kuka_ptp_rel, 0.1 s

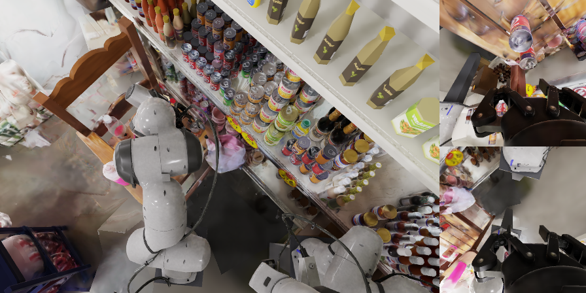R joints 60 -72 31 -158 32 92 -32, -69 -22 456, -2 9 -100, -98 -21 0, 72. L joints -3 32 20 -116 -54 119 141, 540 312 165, -1 -59 -81, 100 3 -4, 72. Camera 72 133 1335, 30 2 -95, 8 -100 0

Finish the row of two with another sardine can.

R: GRIP(71.5)
L: PTP_REL {A1 0.28, A2 1.09, A3 -0.21, A4 0.61, A5 -0.41, A6 0.07, A7 0.49}
L: GRIP(71.6)
